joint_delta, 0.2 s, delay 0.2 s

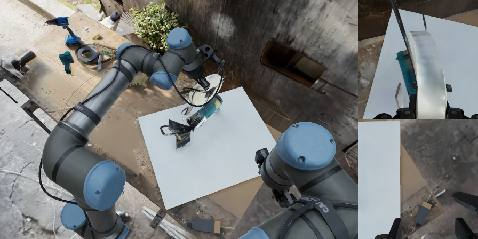R joints -32 -86 -60 -125 81 96, 355 -146 556, 14 -11 -98, -62 -79 0, 65. L joints -87 -105 -72 -76 75 27, 681 214 380, 29 -26 -92, -47 -88 10, 28. Camera 85 -30 1200, 42 26 -87, 53 -85 0

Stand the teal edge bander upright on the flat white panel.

R500500500500500500501 L500499490508500500472
